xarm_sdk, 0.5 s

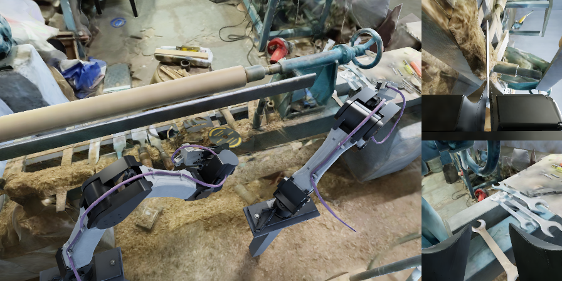R 286 -736 115, 85 -52 7, -51 -84 -18, 56. L 245 -199 70, 88 -32 -35, 27 -26 93, 3. Camera -208 -9 854, 52 -16 -84, -30 -95 0
right.set_servo_cartesian([286.5, -735.6, 115.0, -68.7, -79.0, -142.6])
right.set_gripper_position(545)
left.set_servo_cartesian([244.8, -198.8, 70.3, 110.6, -8.3, 67.0])
left.set_gripper_position(27)

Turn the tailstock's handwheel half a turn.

right.set_servo_cartesian([349.1, -768.8, 165.9, -50.3, -62.8, -177.6])
right.set_gripper_position(546)
left.set_servo_cartesian([241.8, -203.6, 101.3, 108.4, -4.6, 67.6])
left.set_gripper_position(0)
